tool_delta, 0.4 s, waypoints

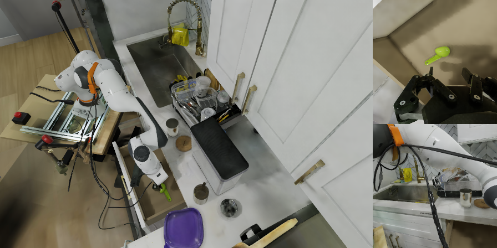R -141 1173 423, 14 99 0, 8 -2 100, 68. Camera 1092, 0 83 56, 100 1 0

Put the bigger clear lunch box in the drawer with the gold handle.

R496551368503499515499
